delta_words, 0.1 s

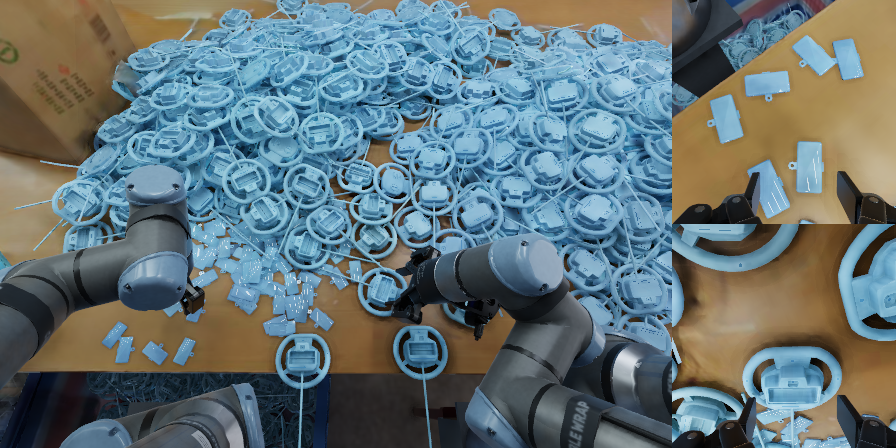R 116 691 202, -39 91 16, -38 0 -93, 69. L -319 714 186, -21 94 -27, -78 1 63, 66. Camera 750, 0 89 45, 100 0 0

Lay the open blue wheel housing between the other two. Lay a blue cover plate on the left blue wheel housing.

R left 1 away 2 tipaway 0 close 1 L left 6 down 4 away 1 tipaway 0 open 1
